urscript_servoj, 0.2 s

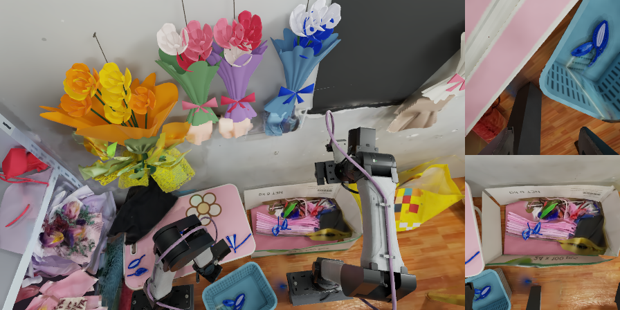R joints -14 75 89 -79 -6 -11, 272 -324 771, 44 -1 -90, -2 -100 0, 90. L joints -58 117 23 3 0 -18, 96 122 359, -1 1 -100, -64 -77 0, 42. Camera -93 12 1455, 57 -3 -82, -10 -99 -3
servoj([-0.2369, 1.3021, 1.5569, -1.3787, -0.0973, -0.1919]) # right
rq_move(0) # right
servoj([-1.0088, 2.0334, 0.4016, 0.0500, -0.0024, -0.3144]) # left
rq_move(136) # left

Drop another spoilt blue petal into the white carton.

servoj([-0.7819, 1.9766, 0.3974, 0.0043, 0.0006, -0.0608]) # left
rq_move(137) # left
